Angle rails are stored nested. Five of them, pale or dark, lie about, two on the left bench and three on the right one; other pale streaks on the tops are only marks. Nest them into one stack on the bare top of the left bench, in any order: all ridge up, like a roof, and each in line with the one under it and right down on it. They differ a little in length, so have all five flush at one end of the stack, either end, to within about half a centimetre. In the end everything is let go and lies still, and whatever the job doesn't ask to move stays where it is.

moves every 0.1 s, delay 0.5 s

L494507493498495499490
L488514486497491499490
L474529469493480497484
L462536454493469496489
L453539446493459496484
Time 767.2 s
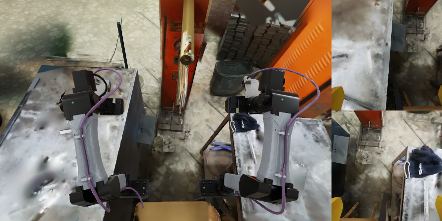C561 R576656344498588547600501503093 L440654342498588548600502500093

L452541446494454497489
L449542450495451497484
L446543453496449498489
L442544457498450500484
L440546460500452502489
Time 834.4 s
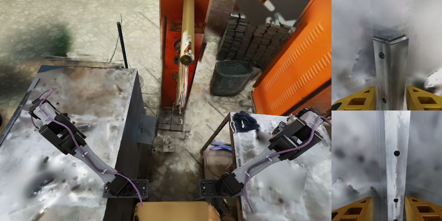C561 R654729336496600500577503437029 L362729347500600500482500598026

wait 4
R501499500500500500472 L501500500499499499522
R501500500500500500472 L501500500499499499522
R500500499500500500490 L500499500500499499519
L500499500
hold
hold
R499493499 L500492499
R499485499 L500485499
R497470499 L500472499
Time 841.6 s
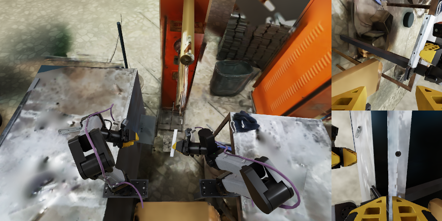C561 R502716316409540511540592496002 L462706324581559504558419512046

R482478503507494511500
R490480502506496509500 L500500498
R491481502506496509500 L500500498
R491483502506496508500
R491483502507496508500
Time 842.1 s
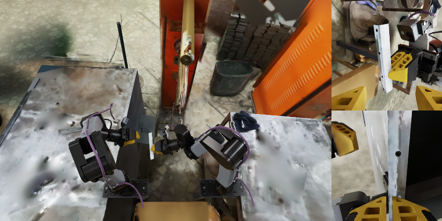C561 R478716315405528486529596496002 L464704325582556507556418509046

R493485502506497507500
R495488501505498506500
R497493500503498503500
R498497500
hold
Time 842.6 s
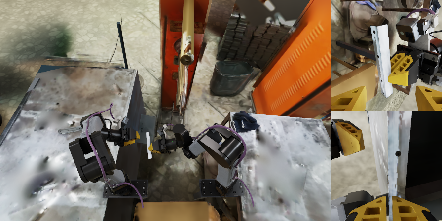C561 R477714315404525485526597497002 L464704325582556507556418509046

hold
hold
hold
L507510515503493500500
L514520531507486500500
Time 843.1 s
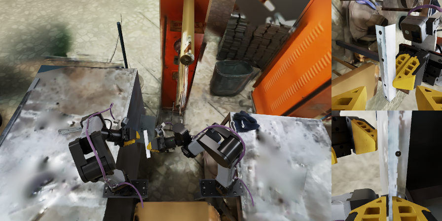C561 R475711316404520483520598502002 L464703325582556506556417510046

L524524525507487499500
L528521519507490498500
L522514513506494498500
L516508511505496498500
L507502514506496498500
L503499515506496498500
L500498515506496498500
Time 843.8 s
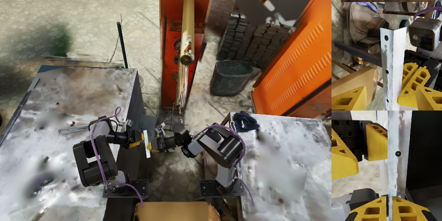C561 R475711316404520483520598502002 L472711324582557510556418514046

L500497514506497498500
L500497513505498498500
L500497513505498499500
L500498511505499499500
L500498509504499499500
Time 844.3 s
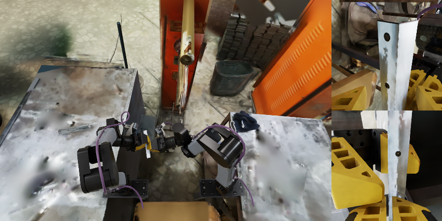C561 R475711316404521483521598502002 L476714323581557512555418515046

L500499506
L500499503
hold
hold
hold
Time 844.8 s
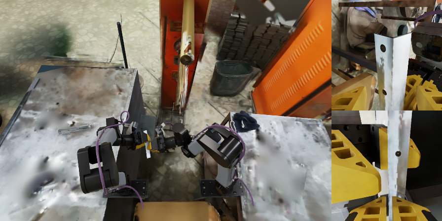C561 R475711316404521483521598502002 L476713326582555516554417513046

L500500500500500501460
L500500500500500501460
L500500500500500500475
L500499500500500500476
L500499500500500500476
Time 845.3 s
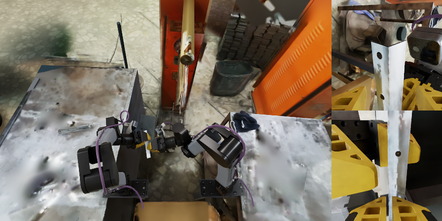C561 R475711316404521483521598502002 L476713327582555517553416512046

R501499501500501500535
R502499501500501500535
R513497502500501500522 L493495499
R525495504 L486490498
R553491504500506500500 L460485501494491504490
R576491502498511499500 L437483504487482508490
